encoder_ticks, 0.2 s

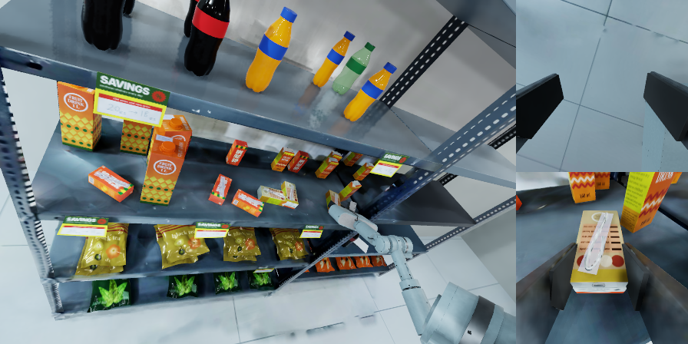R joints 101 -50 -46 -92 33 36 17, 491 -918 26, 65 -56 -51, -65 -76 0, 42. L joints -88 -89 102 -101 14 47 -17, 317 418 -360, 24 3 -97, 0 -100 -3, 88. Base. Head -42 52. Camera 333 -26 614, 42 -66 -62, -52 -74 43
3202,1484,1527,1007,2429,2456,2240,42,1045,1037,3205,898,2212,2579,1853,88,0,0,2048,1567,2639

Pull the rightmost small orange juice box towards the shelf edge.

3202,1484,1527,1007,2429,2456,2240,38,1045,1037,3205,898,2212,2579,1853,87,0,0,2048,1567,2640
